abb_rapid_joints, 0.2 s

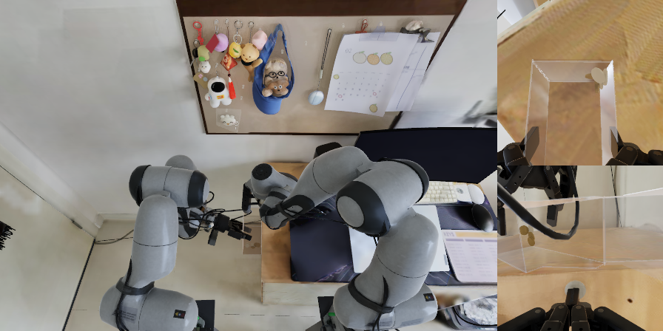R joints 3 21 28 -136 -32 149 -27, 414 -41 14, 4 -9 -100, 100 -8 4, 2. L joints -11 52 5 -123 -79 101 -54, 351 40 -73, -30 -91 -29, 69 1 -72, 81. Camera -116 24 1159, 56 1 -83, -2 -100 -3
T_ROB_R: MoveAbsJ [3.1,21.2,28.2,-136.0,-31.9,149.3,-26.9], vmax, fine, tool0;
T_ROB_R: g_MoveTo 2.3;
T_ROB_L: MoveAbsJ [-11.1,51.6,5.4,-122.6,-78.7,101.1,-54.3], vmax, fine, tool0;
T_ROB_L: g_MoveTo 81.4;

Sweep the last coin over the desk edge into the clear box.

T_ROB_R: MoveAbsJ [5.3,26.1,29.9,-131.3,-29.2,147.6,-26.2], vmax, fine, tool0;
T_ROB_L: g_MoveTo 41.8;
